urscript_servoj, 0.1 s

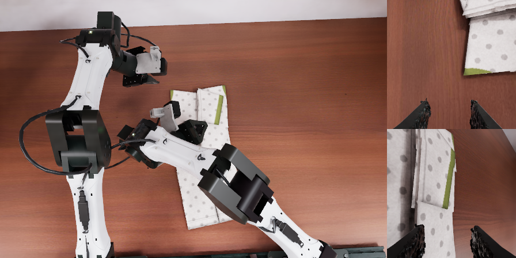R joints 55 142 112 -79 57 48, 358 9 69, 58 -63 -51, -2 -64 77, 35. L joints -3 141 129 -66 35 93, 516 129 89, 13 -58 -80, -97 8 -22, 31. Camera 22 24 895, 37 0 -93, -3 -100 -1
servoj([0.9535, 2.4808, 1.9602, -1.3797, 0.9970, 0.8413]) # right
rq_move(153) # right
servoj([-0.0578, 2.4693, 2.2437, -1.1477, 0.6157, 1.6187]) # left
rq_move(165) # left

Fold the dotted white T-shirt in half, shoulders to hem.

servoj([0.9520, 2.4838, 1.9640, -1.3788, 1.0039, 0.8449]) # right
rq_move(151) # right
servoj([-0.0447, 2.4782, 2.2526, -1.1569, 0.6629, 1.6456]) # left
rq_move(168) # left
